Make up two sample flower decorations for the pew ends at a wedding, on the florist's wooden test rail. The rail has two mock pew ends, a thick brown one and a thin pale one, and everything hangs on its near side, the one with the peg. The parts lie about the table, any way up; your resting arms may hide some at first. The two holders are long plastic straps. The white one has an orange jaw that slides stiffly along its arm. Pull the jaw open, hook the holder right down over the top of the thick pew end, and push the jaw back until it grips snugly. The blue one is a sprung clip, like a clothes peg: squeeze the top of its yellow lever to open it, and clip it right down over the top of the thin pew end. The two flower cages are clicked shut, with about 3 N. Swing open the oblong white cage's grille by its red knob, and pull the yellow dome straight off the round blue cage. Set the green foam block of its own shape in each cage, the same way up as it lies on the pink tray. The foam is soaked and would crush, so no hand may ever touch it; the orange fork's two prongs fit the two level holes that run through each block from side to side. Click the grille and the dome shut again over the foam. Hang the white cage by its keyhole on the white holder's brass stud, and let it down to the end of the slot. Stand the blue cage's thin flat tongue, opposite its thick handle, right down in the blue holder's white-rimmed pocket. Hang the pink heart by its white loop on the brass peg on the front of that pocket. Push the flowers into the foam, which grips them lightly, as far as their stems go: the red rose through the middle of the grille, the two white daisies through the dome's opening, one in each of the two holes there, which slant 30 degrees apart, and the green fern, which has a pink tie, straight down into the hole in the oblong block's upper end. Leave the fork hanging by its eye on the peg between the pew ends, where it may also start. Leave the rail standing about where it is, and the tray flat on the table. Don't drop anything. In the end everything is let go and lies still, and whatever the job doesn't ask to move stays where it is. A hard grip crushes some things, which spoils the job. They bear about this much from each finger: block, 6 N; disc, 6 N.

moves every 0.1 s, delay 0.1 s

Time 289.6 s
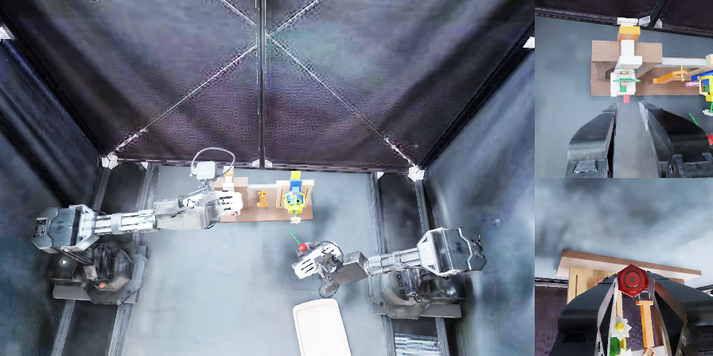C564 R524797333467578553413497451026 L466745357508580560599486506020

R434489469502509508490 L501502501
R434489468501510509490 L500502501
R434488471500512511490
R435488474500513513490
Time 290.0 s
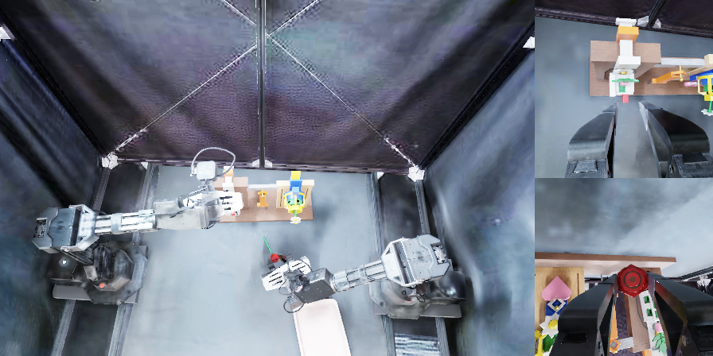C564 R504794325468575558409491461026 L466744357508580560599486506020

R439488492499515514490
R442487509499517514490
R446486530498519514490
R450486547498521514490
